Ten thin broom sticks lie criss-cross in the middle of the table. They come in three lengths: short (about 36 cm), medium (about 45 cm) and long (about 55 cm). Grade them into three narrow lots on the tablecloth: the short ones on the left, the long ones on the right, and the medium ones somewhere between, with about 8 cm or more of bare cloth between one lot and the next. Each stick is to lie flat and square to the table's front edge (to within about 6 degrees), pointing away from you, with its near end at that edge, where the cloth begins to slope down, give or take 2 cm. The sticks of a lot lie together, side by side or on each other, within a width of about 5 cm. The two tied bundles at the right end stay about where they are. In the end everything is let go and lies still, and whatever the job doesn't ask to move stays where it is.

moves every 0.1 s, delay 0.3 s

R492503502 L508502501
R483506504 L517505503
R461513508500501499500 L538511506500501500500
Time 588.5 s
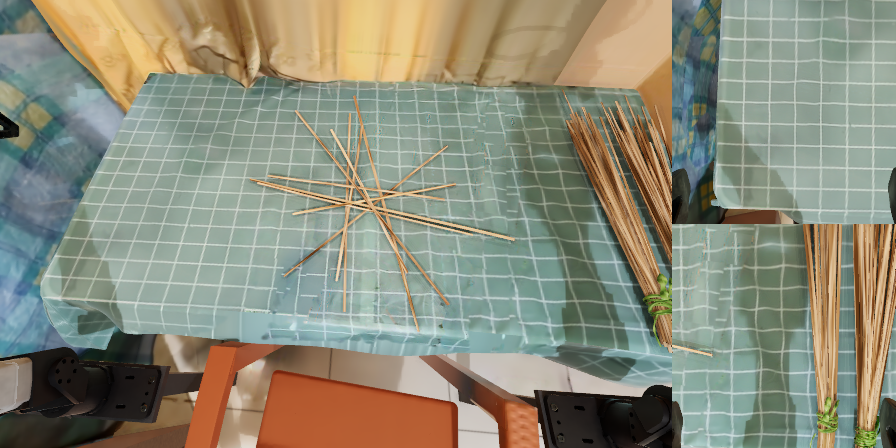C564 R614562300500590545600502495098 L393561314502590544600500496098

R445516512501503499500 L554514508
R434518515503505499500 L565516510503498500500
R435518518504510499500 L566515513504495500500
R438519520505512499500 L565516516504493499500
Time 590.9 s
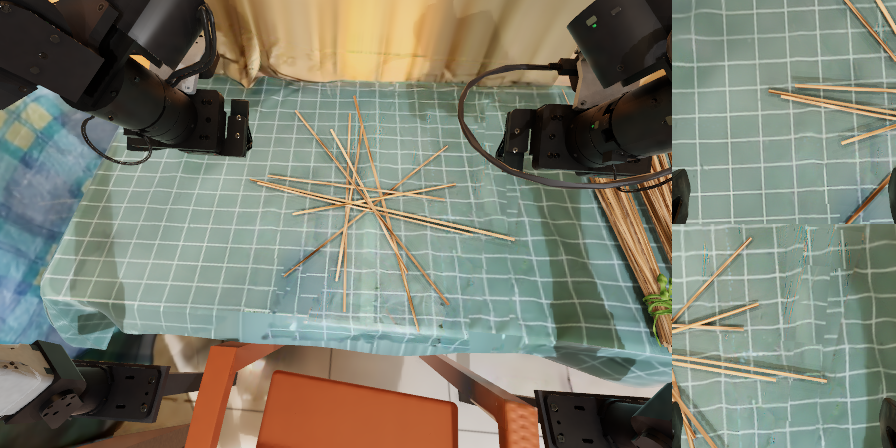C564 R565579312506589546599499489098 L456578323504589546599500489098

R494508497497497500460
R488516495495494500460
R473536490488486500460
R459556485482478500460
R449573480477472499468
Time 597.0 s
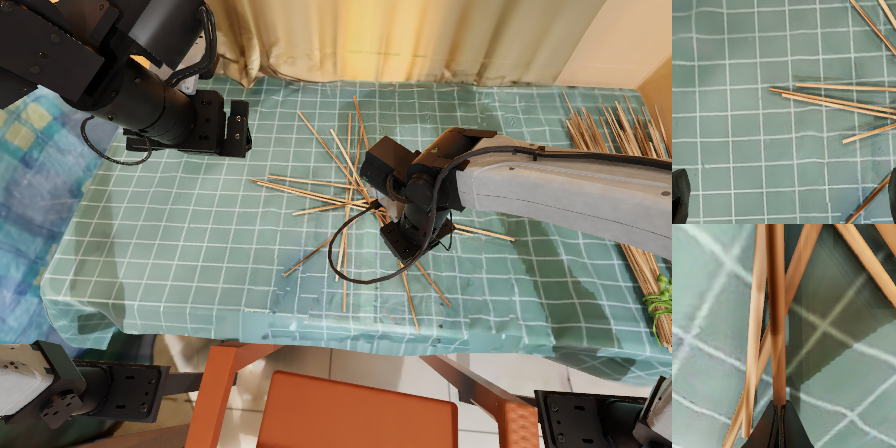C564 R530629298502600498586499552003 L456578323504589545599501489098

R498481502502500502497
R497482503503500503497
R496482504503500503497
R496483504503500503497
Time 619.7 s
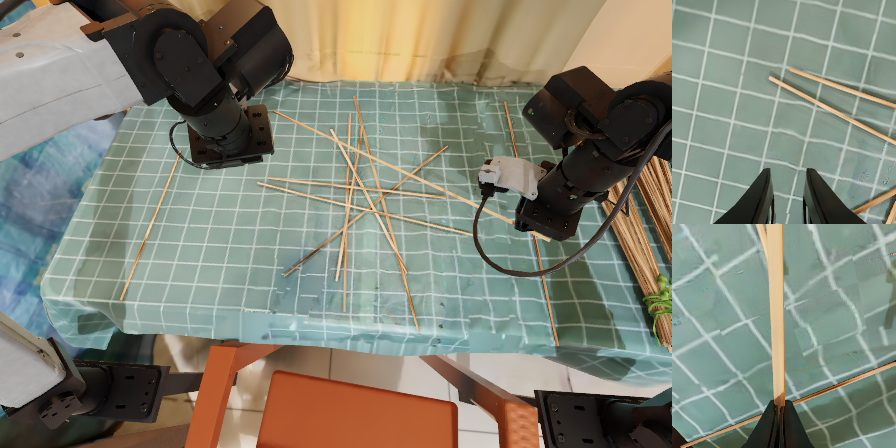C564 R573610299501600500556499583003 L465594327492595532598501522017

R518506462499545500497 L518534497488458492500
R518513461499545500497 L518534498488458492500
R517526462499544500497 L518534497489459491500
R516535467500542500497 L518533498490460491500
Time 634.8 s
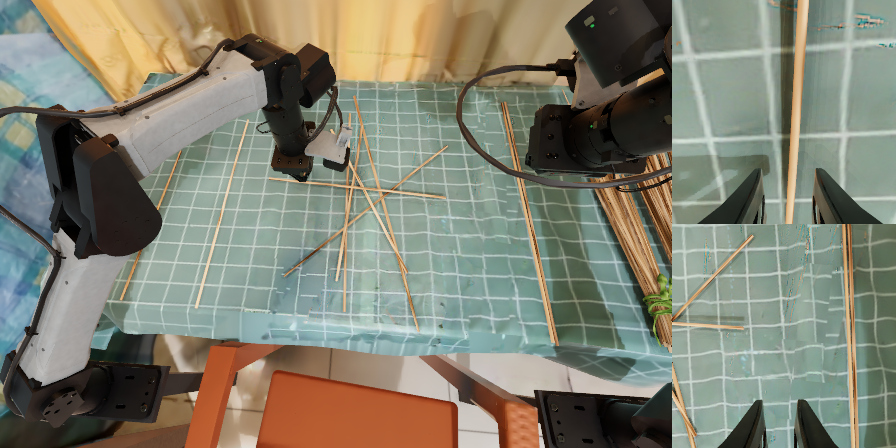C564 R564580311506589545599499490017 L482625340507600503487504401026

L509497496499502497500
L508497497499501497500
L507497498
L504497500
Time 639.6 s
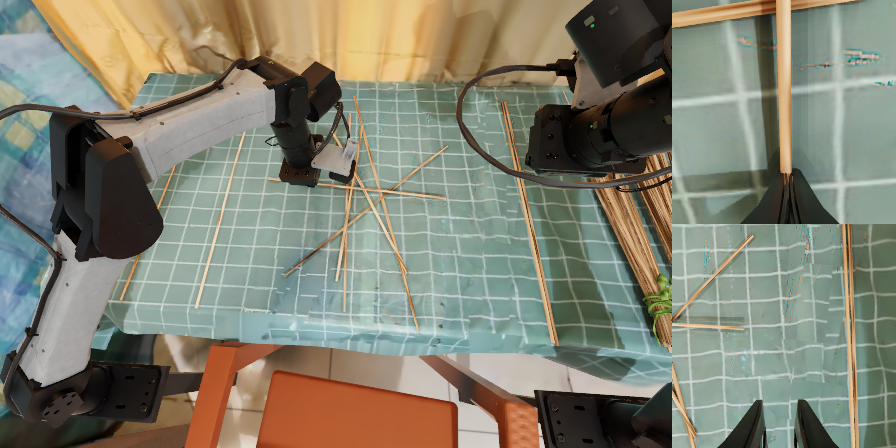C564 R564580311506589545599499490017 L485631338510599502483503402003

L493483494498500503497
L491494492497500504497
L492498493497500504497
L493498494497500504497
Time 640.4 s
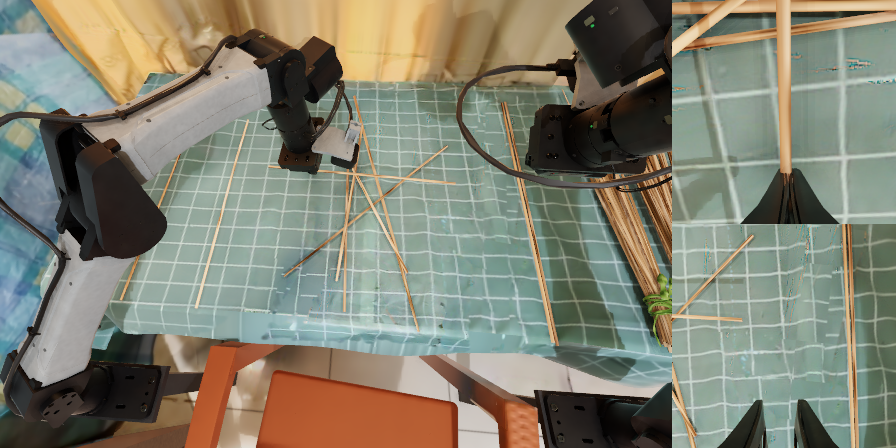C564 R564580311506589545599499490017 L487623339512599504483506402003

L498497500
hold
hold
hold
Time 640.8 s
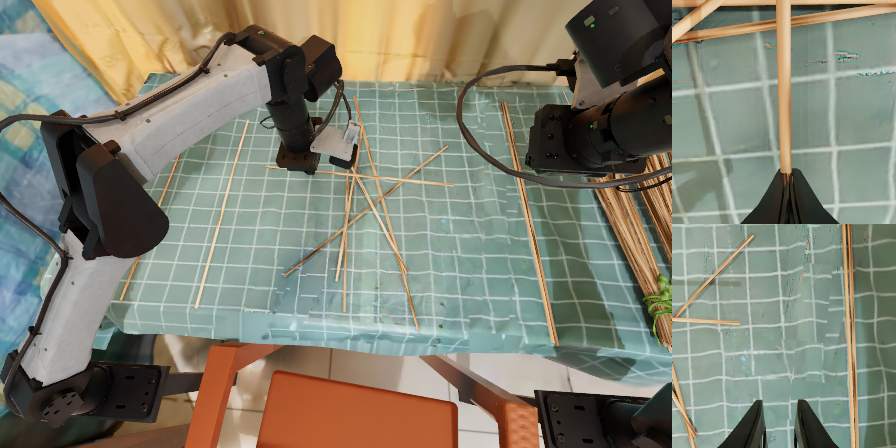C564 R564580311506589545599499490017 L486621338511599503483504402003

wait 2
L500493501
L499486500500499500497
L492482497500494500497
L483482492499490500497
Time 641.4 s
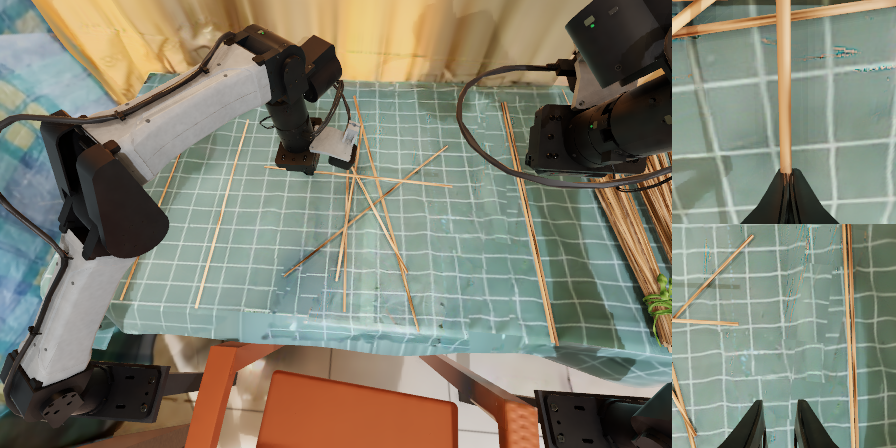C564 R564580311506589545599499490017 L485621338510599502483504402003

L468486485499483501497
L463479485503477498497
L455473488507469495497
L450473492509463494497
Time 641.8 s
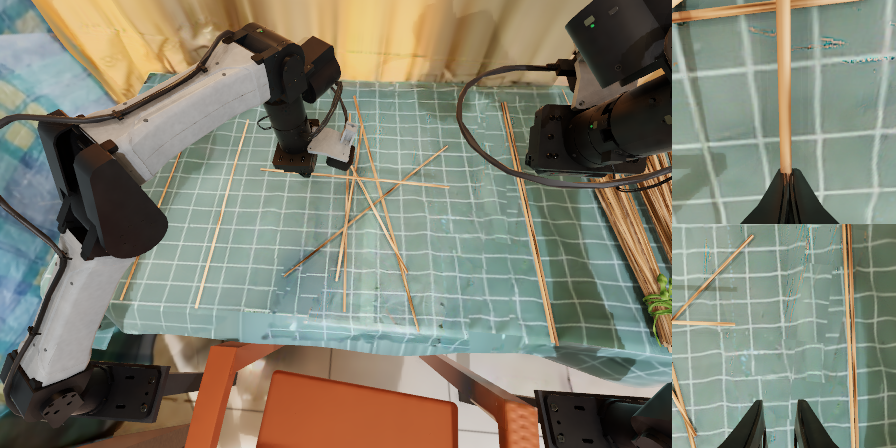C564 R564580311506589545599499490017 L483622335506600499487500401003

L444480491509458494497
L442485489508456495497
L441488486507456496497
L442488485507456496497
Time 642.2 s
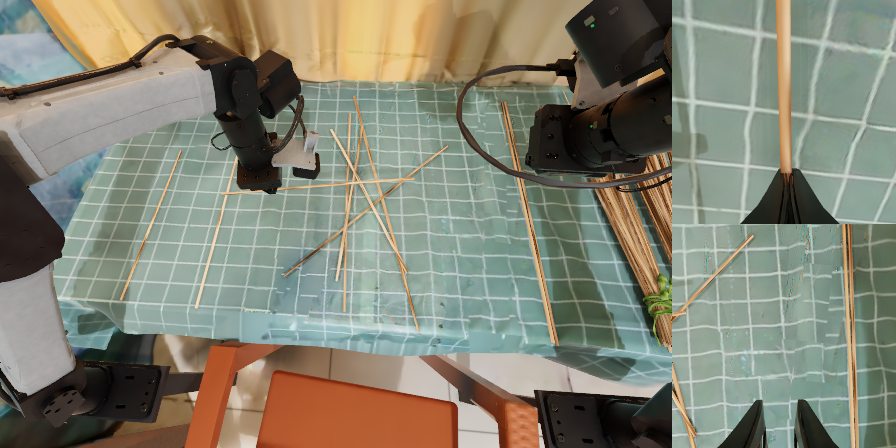C564 R564580311506589545599499490017 L465618326504600498514498401003

L441489484507455496497
L439490482506455497497
L438493481506455497497
L437496479505456498497
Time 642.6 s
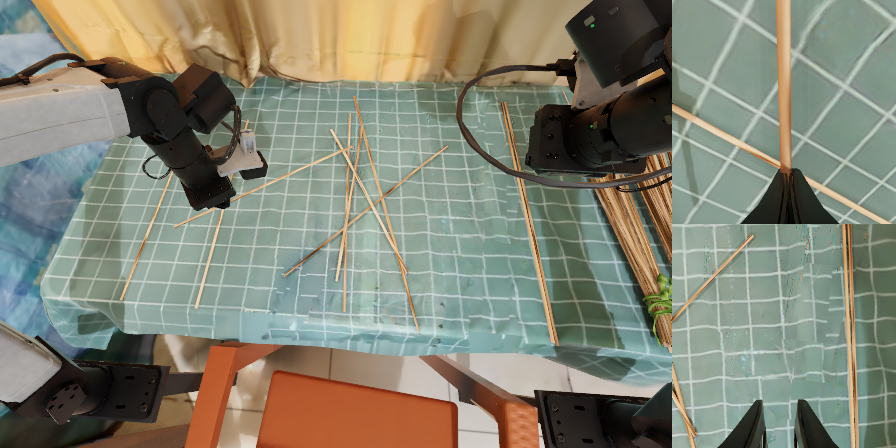C564 R564580311506589545599499490017 L445617318503600501554499416003

L438507478505458498497
L440517479505460498497
L450526483504466499497
L460528489505472499497
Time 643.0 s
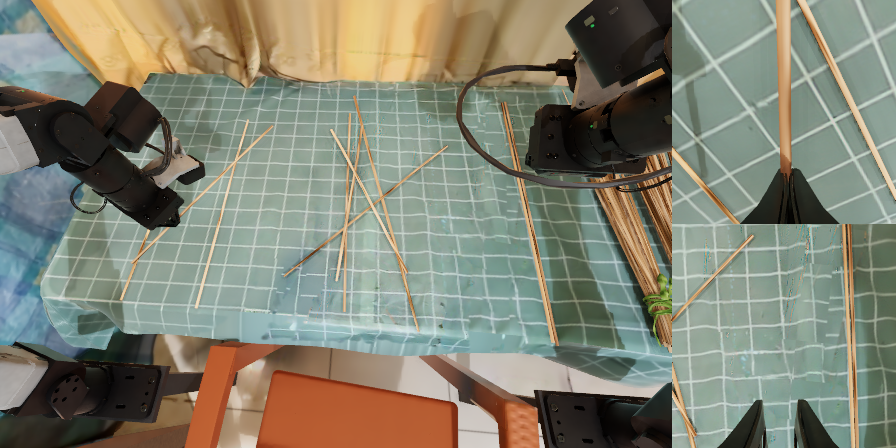C564 R564580311506589545599499490017 L423617309503600503585499448003

L475524498506481499497
L484519503508487500497
L492511508508493500497
L496506509508496500497
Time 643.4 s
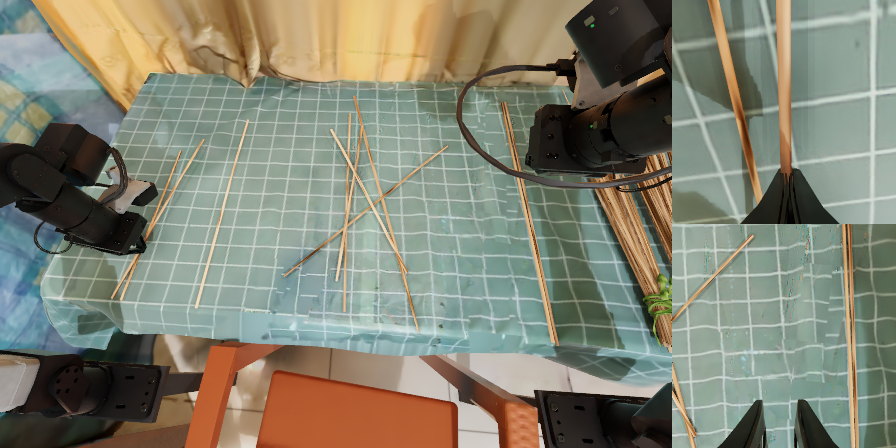C564 R564580311506589545599499490017 L407626301502600501598499480003

L497502508506497500497
L497501506505497500497
L497500504504497500497
L497501502503497500497
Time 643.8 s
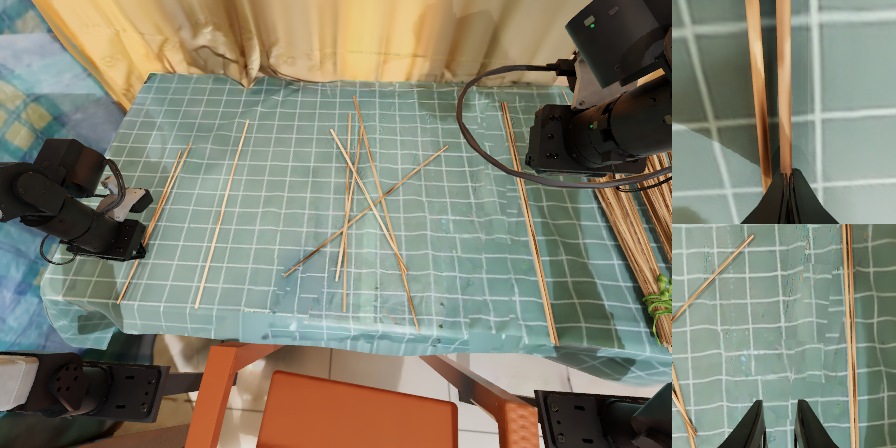C564 R564579311506589545599499490017 L405630301502600505599499486003

L497501501502497500497
L497501500502498500497
L498500500
hold
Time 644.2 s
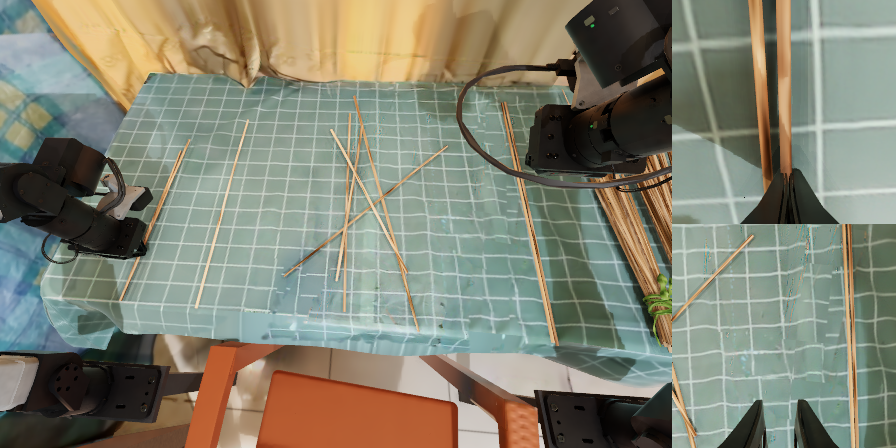C564 R564579311506589545599499490017 L405630302502600506599499487003

L499497502
L500497502
hold
hold
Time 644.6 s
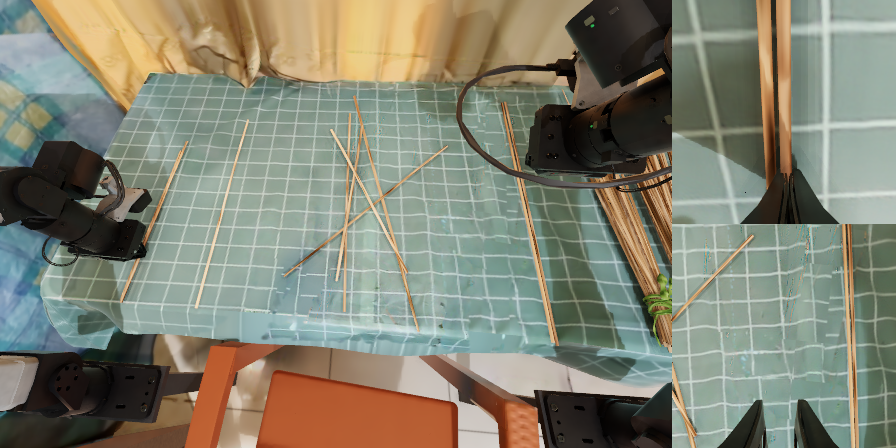C564 R564579311506589545599499490017 L404631302502600507599499488003

hold
hold
L500500500500500501519
L500500500500500501519
L500500500500500500514
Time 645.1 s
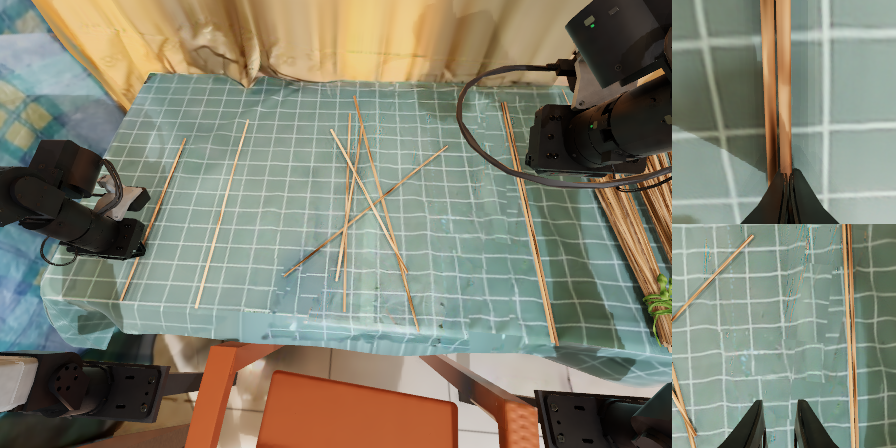C564 R564579311506589545599499490017 L404630302502600508599499489003

hold
hold
hold
L501497500
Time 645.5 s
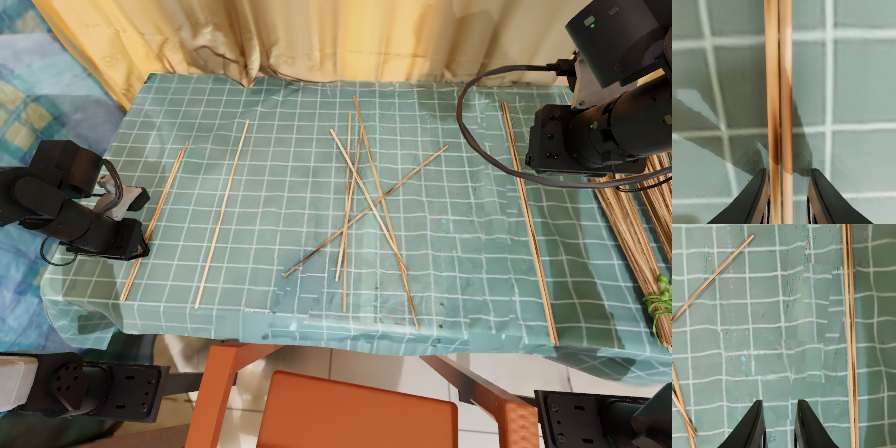C564 R564579311506589545599499490017 L404630302501600508599500489021

L500495500
L500482500
L501469501
L512464504500499499500
L523467505499498498500
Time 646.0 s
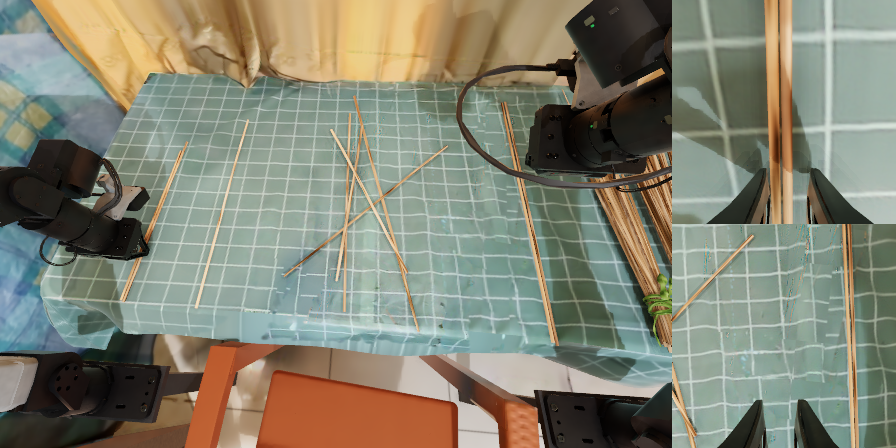C564 R564579311506589545599499490017 L404630302501600509599500489021

L545482506497494497500
L562493508495491496500
L574500513495487495500
L577502518496483494500
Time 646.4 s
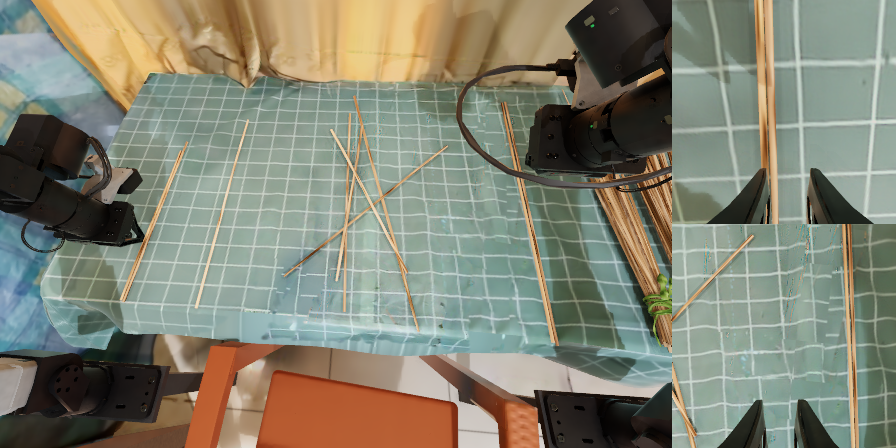C564 R564579311506589545599499490017 L408619305502599513599499489021

L578501521498481493500
L579500524499480493500
L581500525500481492500
L582501525500482492500
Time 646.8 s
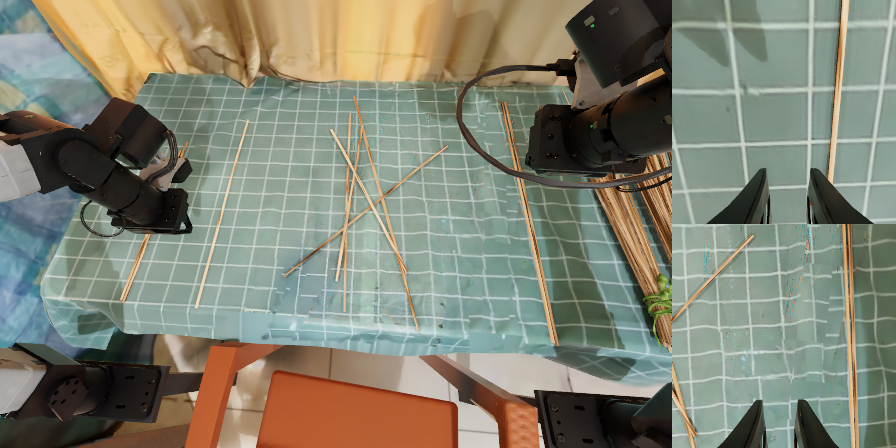C564 R564579311506589545599499490017 L432619309505599509600495494021

L582502523500482492500
L582503523499483493500
L581504522499483494500
L579505521498484495500
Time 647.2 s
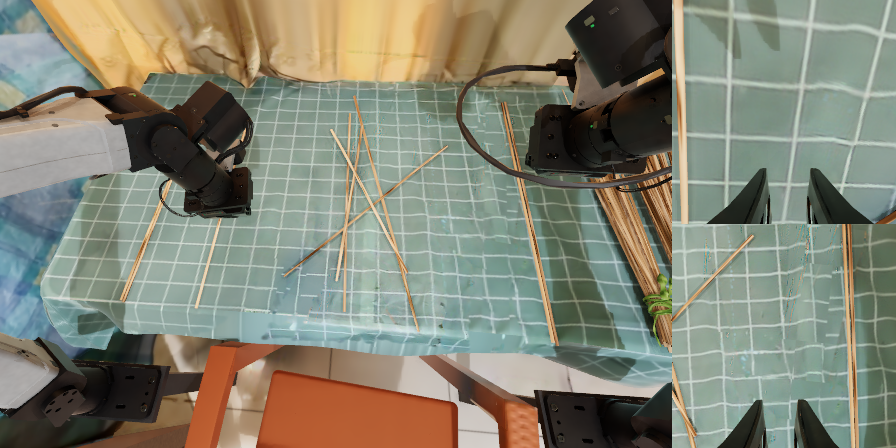C564 R564579311506589545599499490017 L458618317511599511599488507021

L574507517498484496500
L570508516497485497500
L558515512497486499500
L547522510497488501500
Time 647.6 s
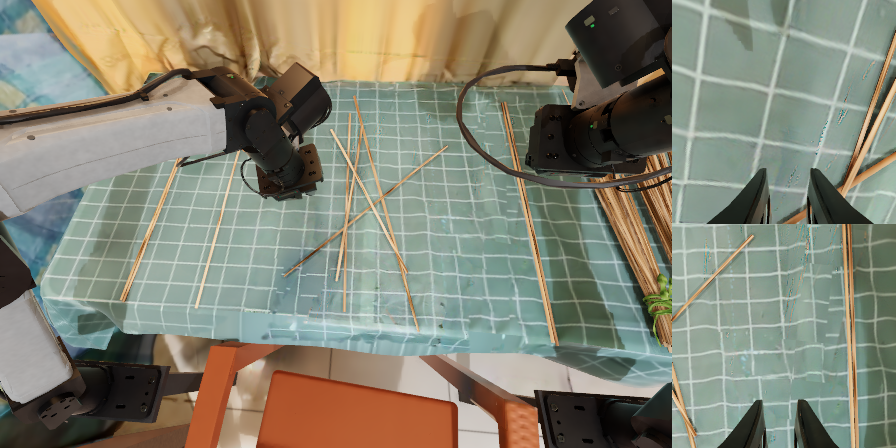C564 R564579311506589545599499490017 L488617326519597516596478519021

L526526504496490504500
L513527501496492505500
L500522498496495506500
L495516497497497506500
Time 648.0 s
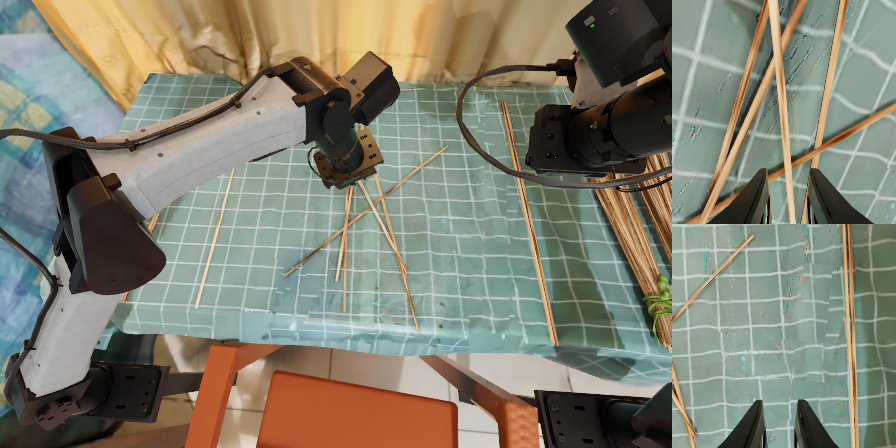C564 R564579311506589545599499490017 L511617332525595519591470529021

L494512497498498505500
L495512498499499504500
L496514498499499504500
L496513498499500504500
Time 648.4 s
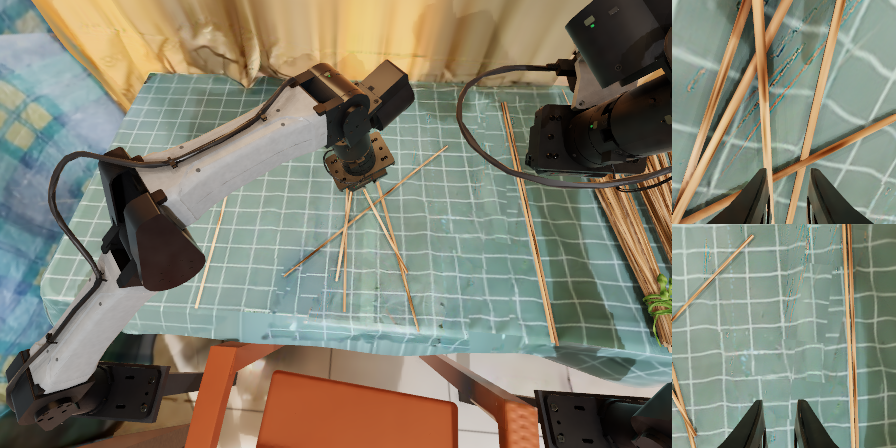C564 R564579311506589545599499490017 L513620332523596518590472534021

L498510499499500503500
L498510498
L499508498
L500502499
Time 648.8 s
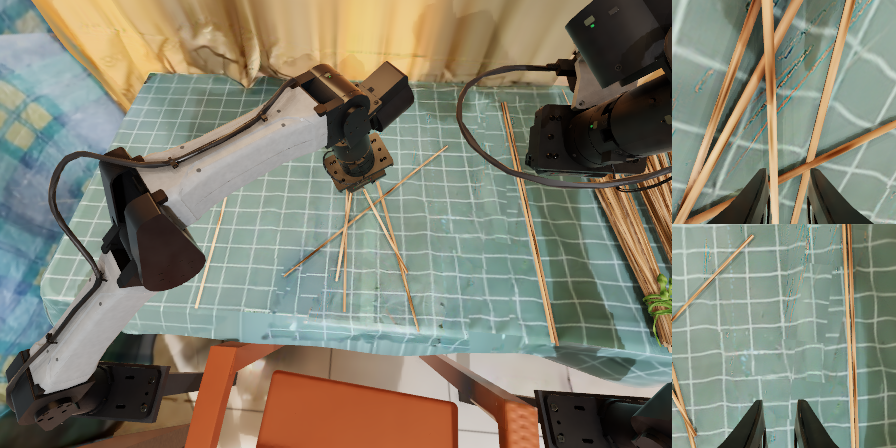C564 R564579311506589545599499490017 L513621332521596518590474535021

hold
hold
hold
hold
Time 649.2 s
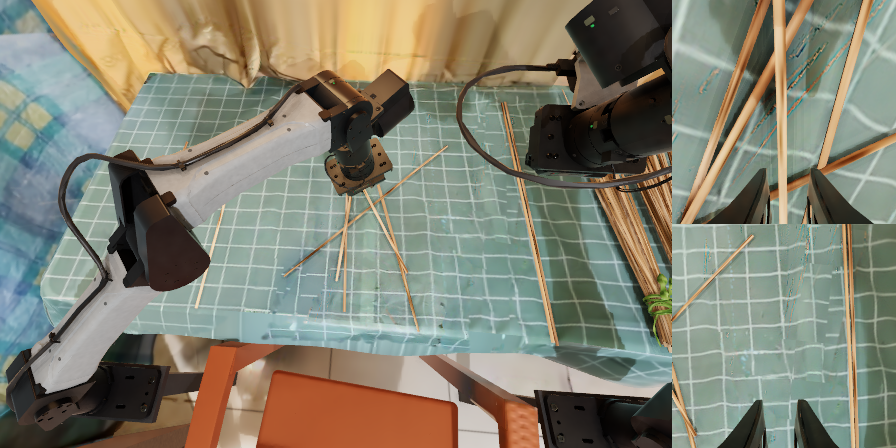C564 R564579311506589545599499490017 L512624332519597517591476535021

hold
hold
hold
hold
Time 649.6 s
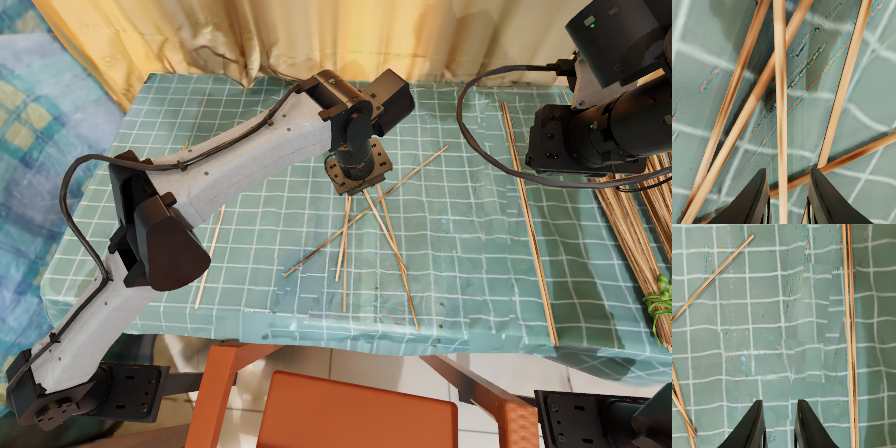C564 R564579311506589545599499490017 L512623332519597517591476535021

L501504499
L502506497
L503512496
L504515496
L505510498
L506504501503499497500
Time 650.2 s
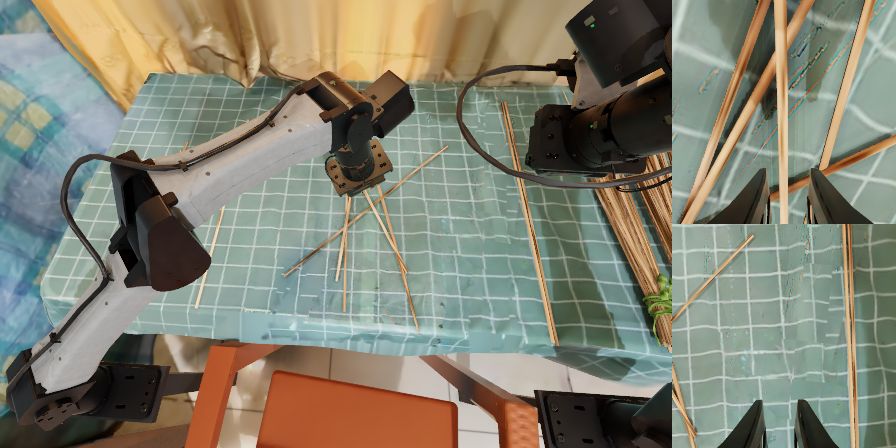C564 R564579311506589545599499490017 L512625331518597517591477535021

L505500503503499496500
L504502503502499497500
L504503502502499498500
L503503502
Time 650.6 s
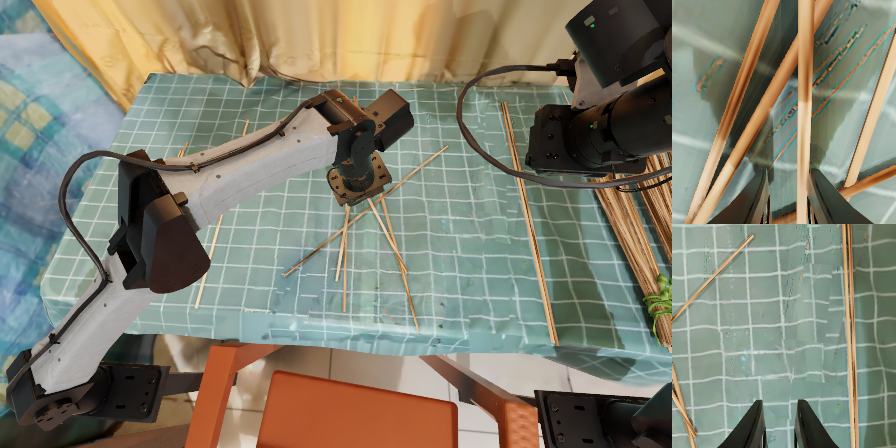C564 R564579311506589545599499490017 L512630330517597516591479535021

L502504501
L501504500
L501504500
L501504499
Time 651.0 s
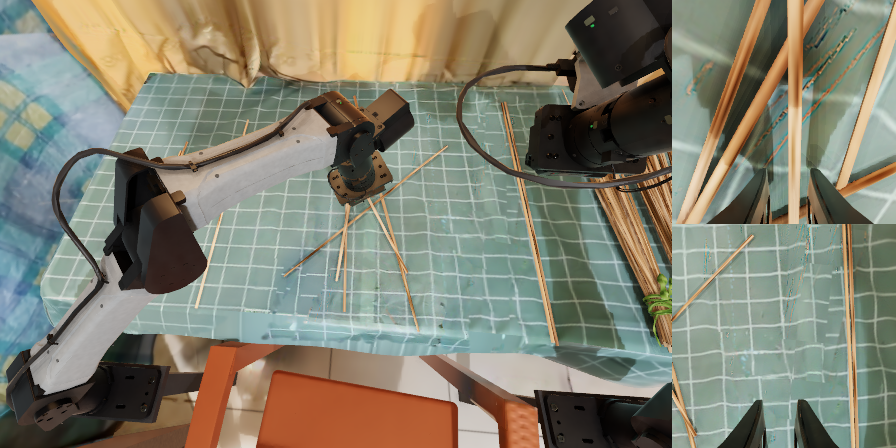C564 R564579311506589545599499490017 L513630330518597517591477535021

L500504499
L500504499
L500504499
L500504499
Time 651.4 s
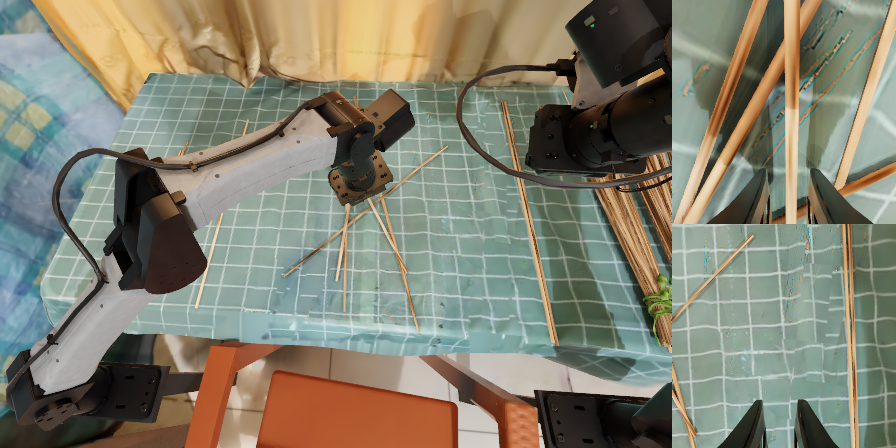C564 R564579311506589545599499490017 L513630331519597518590476535021

L500504499
L499504499
L499504499
L499504498
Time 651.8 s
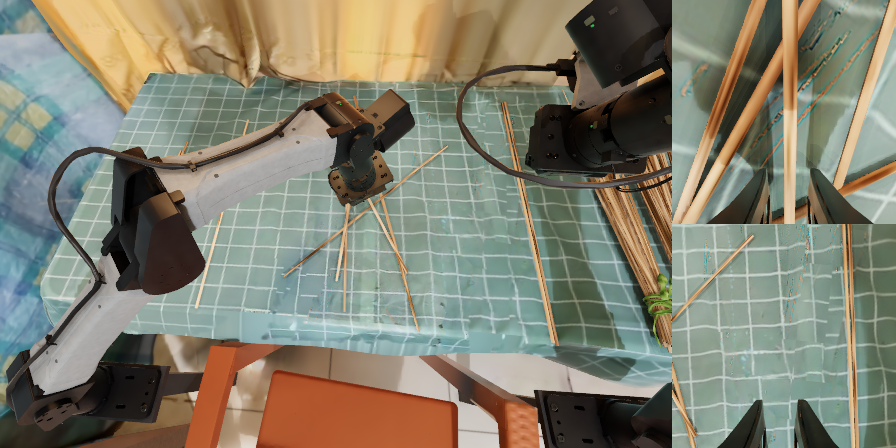C564 R564579311506589545599499490017 L513630331519596518590475536021

L499504499
L499503499499501500479
L499504499499501500479
L499502499499501500493
L499502499
L499501498
L499501498
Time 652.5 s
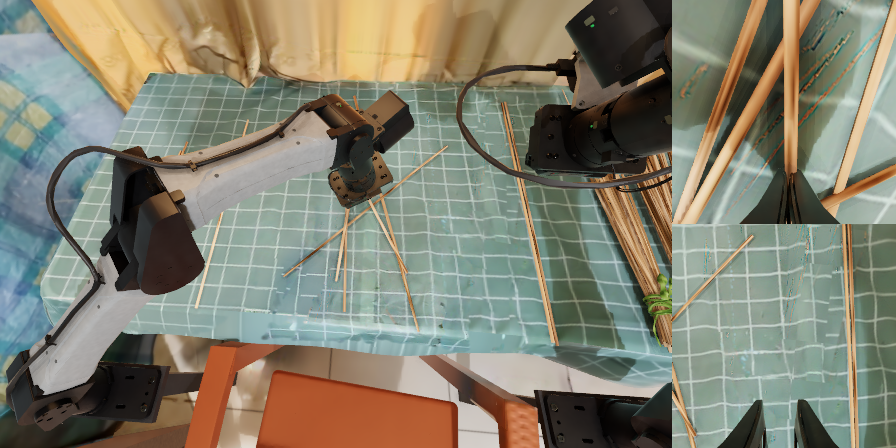C564 R564579311506589545599499490017 L513631331519596519590475536003

L499502498
L499502498
L498497498
L498492497
L496482496
L494470495
L495466495
L496462496
L499466498
L500470499501500497497
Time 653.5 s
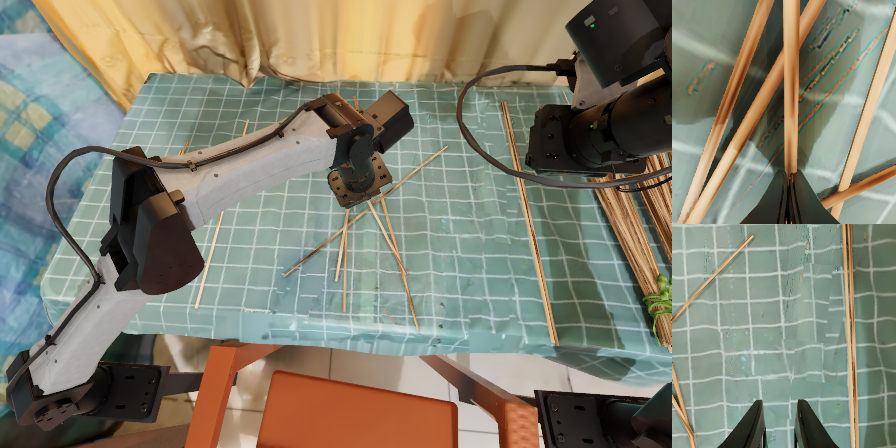C564 R564579311506589545599499490017 L512630330518597517591477536003

L502471500502500497497
L503470501502500496497
L504471502503500495497
L504473502502501496497
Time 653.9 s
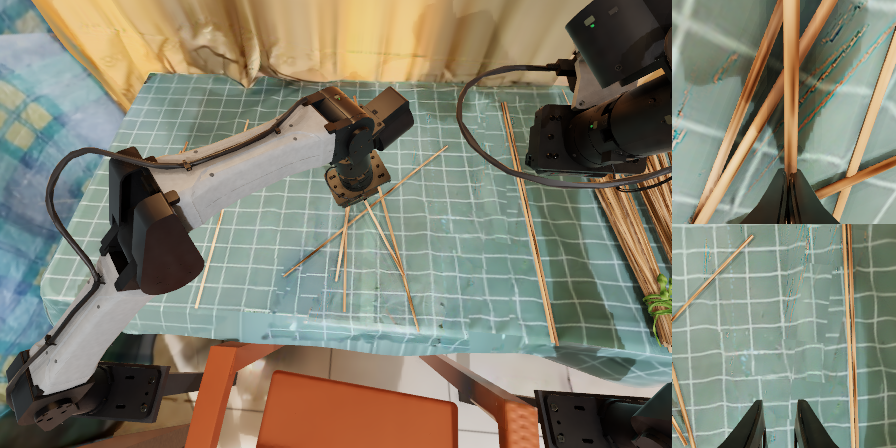C564 R564579311506589545599499490017 L511629329516597516591480536003

L503475501502501496497
L503477501502500496497
L501487500
L500496500
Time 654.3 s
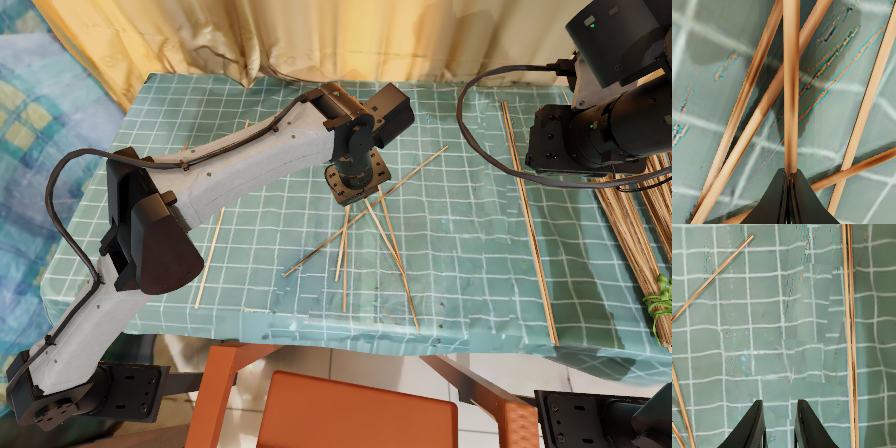C564 R564579311506589545599499490017 L511626329516597516591479536003

L499504499
L499506499
L499506499
L499506500
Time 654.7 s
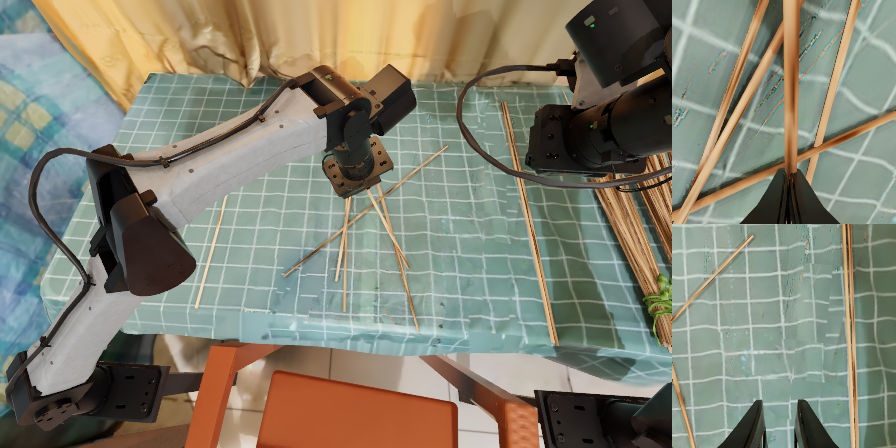C564 R564579311506589545599499490017 L512620329520596518590475535003

L499506500
L499505500
L499505500
L499505500
L499505500
L496499499
L494492497
L486487498499502501497
L480478499500503501497
L468475500501505500497
L458473504502507499497
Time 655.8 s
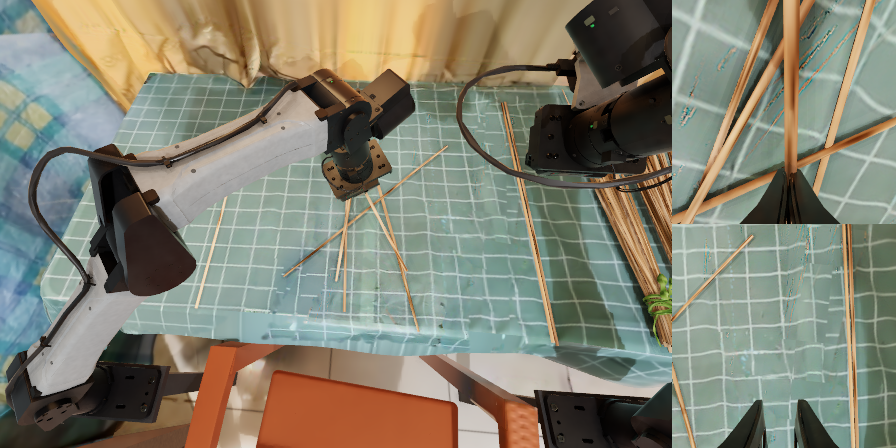C564 R564579311506589545599499490017 L511622328518597516591477536003

L442475506503509499497
L436478509504511498497
L431482507504513499497
L430483507504515499497
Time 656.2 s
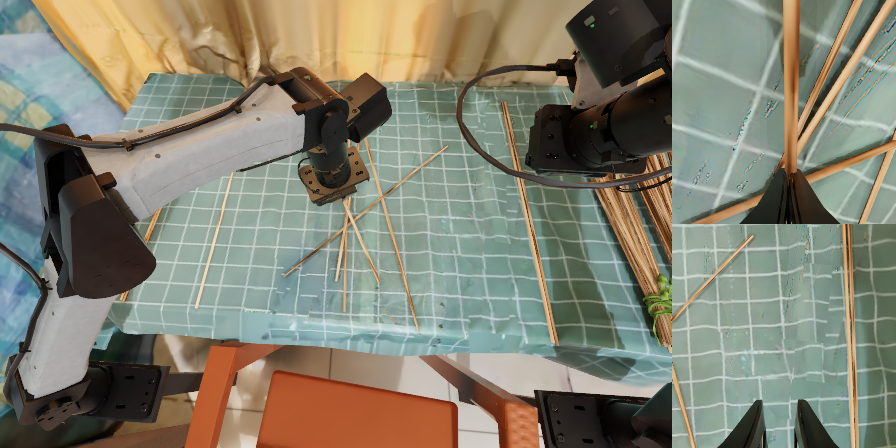C564 R564579311506589545599499490017 L498621325512599510593486533003

L430485506504517499497
L429486505504517500497
L427487504504518501497
L427488503504518502497
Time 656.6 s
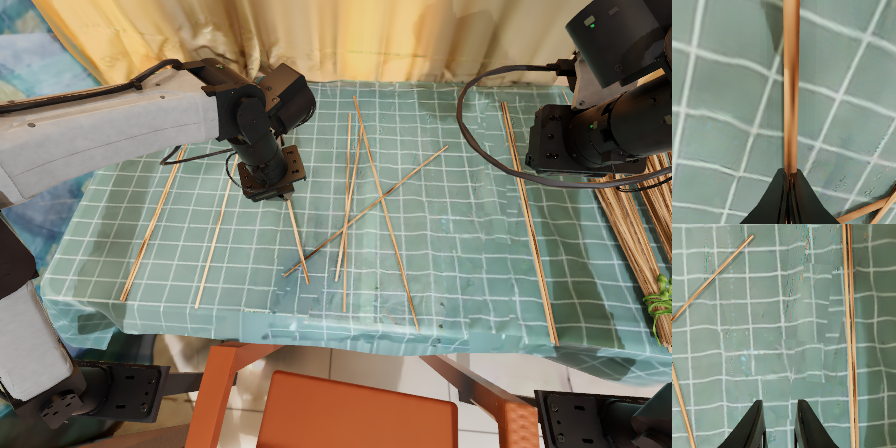C564 R564579311506589545599499490017 L471619324509599507596490526003

L425491502504519503497
L424493501504519503497
L425503501504519504497
L427512502505519504497
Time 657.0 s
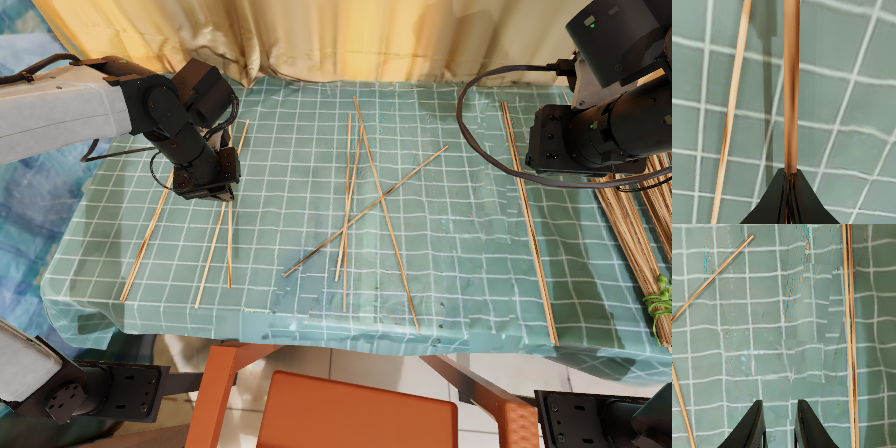C564 R564579311506589545599499490017 L445617323506600504599493515003

L440521503505518504497
L450524506506516504497
L469519511507513503497
L481515514508511502497
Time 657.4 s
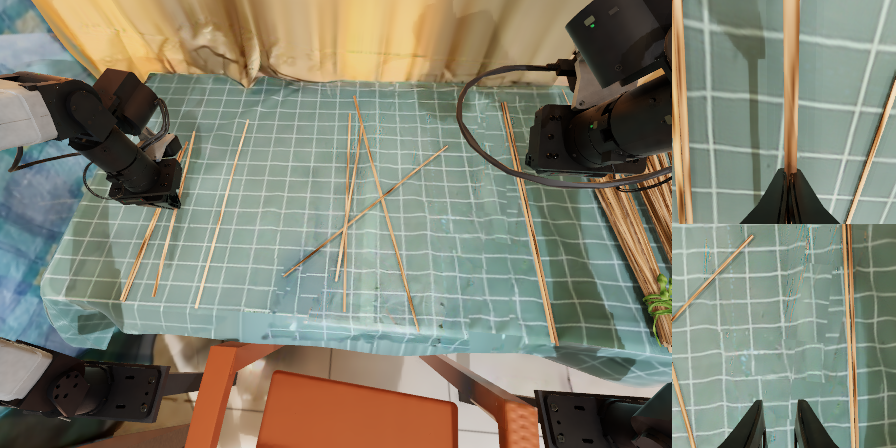C564 R564579311506589545599499490017 L419621321504600502600496504003

L491510514507508502497
L495508512506505502497
L496505510504503502497
L496503508503501501497
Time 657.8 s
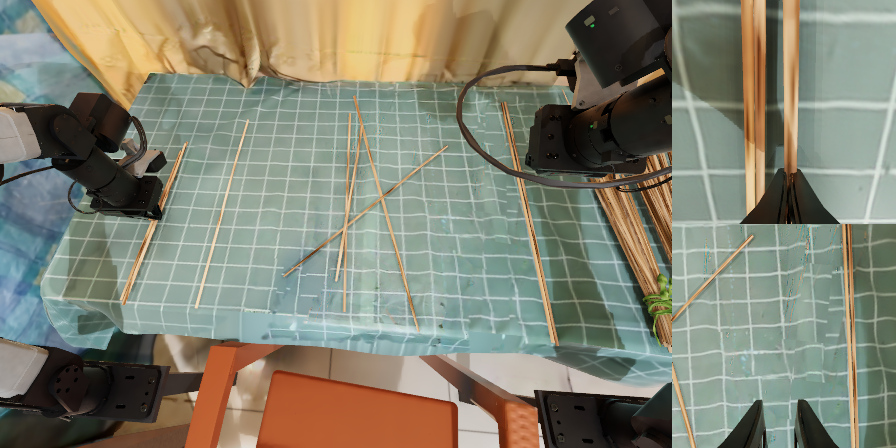C564 R564579311506589545599499490017 L409628320502600503600498493003

L497502507
L497502505
L497502505
L497502504
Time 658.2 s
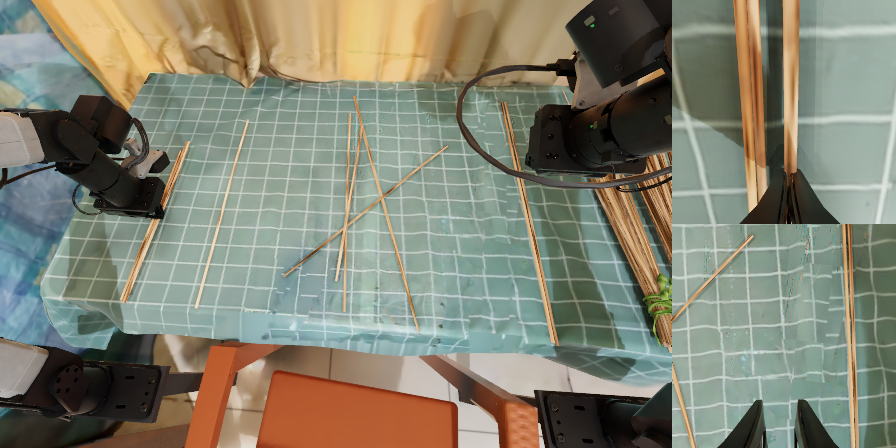C564 R564579311506589545599499490017 L409629321502600506600499490003

L498501503
L499500502
hold
hold
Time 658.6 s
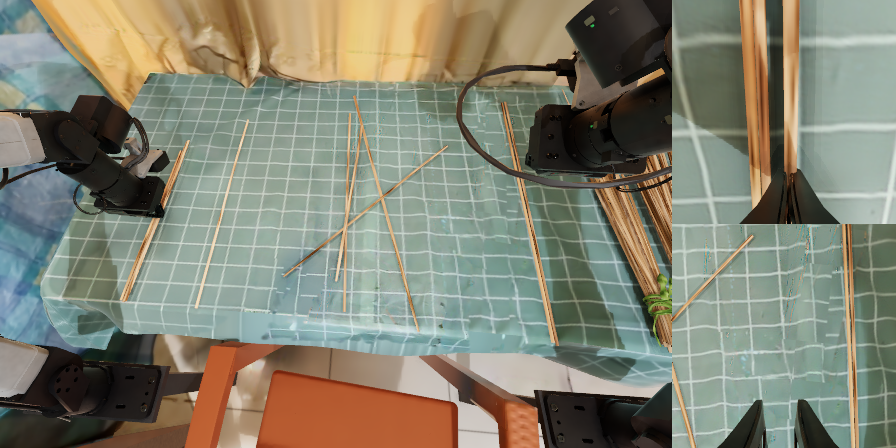C564 R564579311506589545599499490017 L408630322502600507600499490003

hold
L500500500500500500514
L500500500500500500510
L500500500500500500507
hold
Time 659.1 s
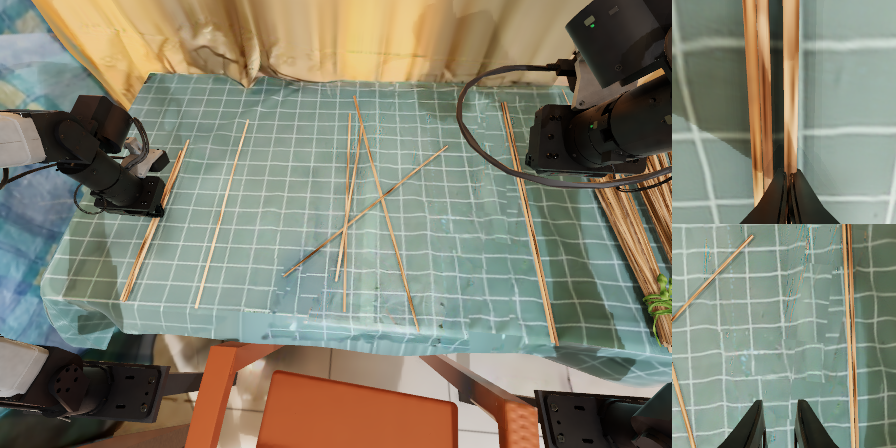C564 R564579311506589545599499490017 L408630322501600507600499490004

hold
hold
hold
L500497500
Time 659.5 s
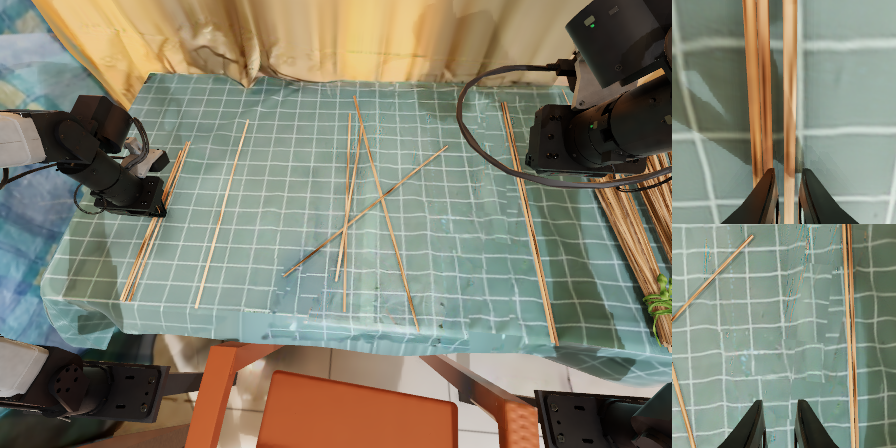C564 R564579311506589545599499490017 L408630322501600507600499490013

L500495500
L500482500
L500468501
L510463505502501499500
L520464506503501499500
L542474508504501497500
L561483511505501496500
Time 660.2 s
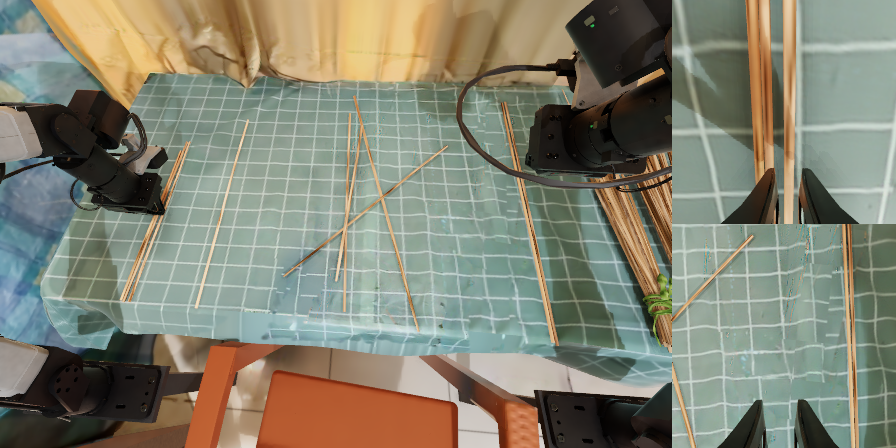C564 R564579311506589545599499490017 L408627323501600507600499490013

L573489516506499494500
L575495520506497493500
L575498522506495493500
L576497525507495492500
